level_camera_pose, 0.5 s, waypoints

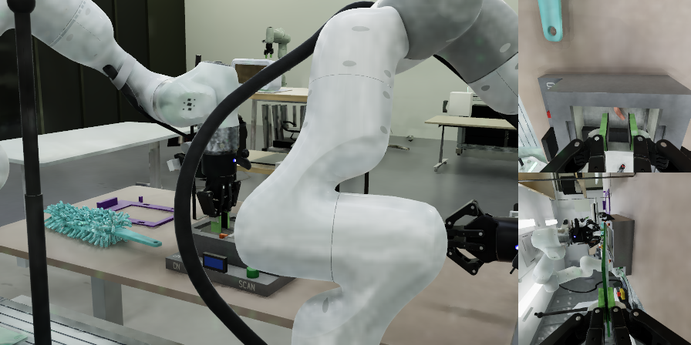R 300 330 968, -88 10 47, 9 100 -4, 5. L -83 387 1199, 0 100 0, 50 0 87, 28. Camera 458, 0 22 98, 100 0 0
R575583492412510547509600496005 L479597550500600500550500587028

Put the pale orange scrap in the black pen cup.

R575583492412510547509600496000 L479604550500600500550500587029
